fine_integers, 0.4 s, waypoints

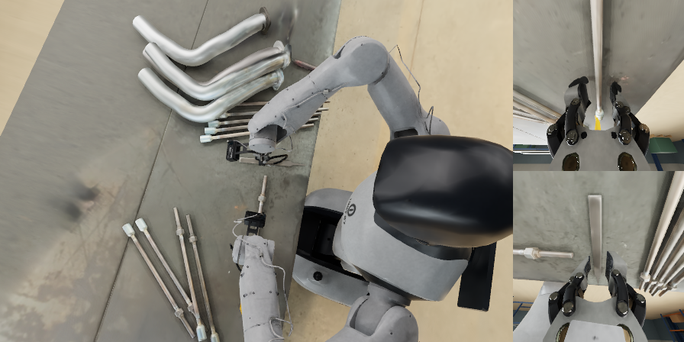R 415 -139 49, 0 0 -100, 26 -97 0, 28. L 335 186 38, 0 0 -100, -99 -17 0, 37. Camera 341 166 1086, 7 -23 -97, -94 -33 1
41538,-13904,4852,-31142,-4126,27,2763,33519,18608,3766,23984,-20287,0,3726

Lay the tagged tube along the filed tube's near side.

45156,-16974,8188,-30886,-5505,-9,2717,33582,18640,2593,24044,-20151,-63,3786
